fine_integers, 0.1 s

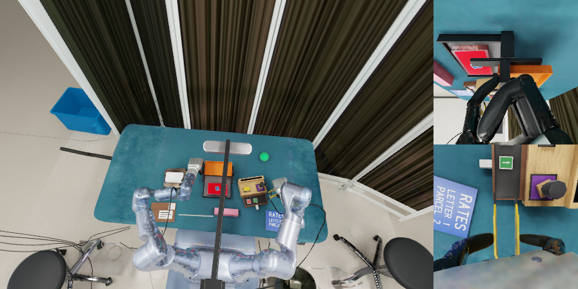R 407 -323 128, -2 8 -100, 97 26 0, 34, tips -10 93 120, -24 122 145, -25 78 85, -39 80 71, -56 81 63. L 514 118 102, 2 -64 -77, 100 3 0, 15, tips 29 95 117, 53 112 138, 40 78 77, 54 79 64, 69 81 54. Camera -84 1 1346, 54 3 -84, 8 -100 2
40699,-32288,12764,-18755,-24387,-818,3352,-1008,9306,11954,-2402,12204,14502,-2451,7793,8468,-3892,7968,7067,-5636,8067,6312,51399,11843,10178,17918,18400,-6473,1488,2929,9492,11694,5344,11247,13816,3995,7820,7696,5396,7890,6438,6922,8106,5381

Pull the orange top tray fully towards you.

40699,-32281,12764,-18758,-24366,-813,3077,-992,9333,11902,-2402,12208,14502,-2450,7793,8468,-3892,7969,7066,-5636,8068,6312,48229,11591,10078,18003,18343,-6504,0,2930,9492,11696,5343,11241,13814,3995,7820,7695,5396,7890,6437,6920,8106,5379
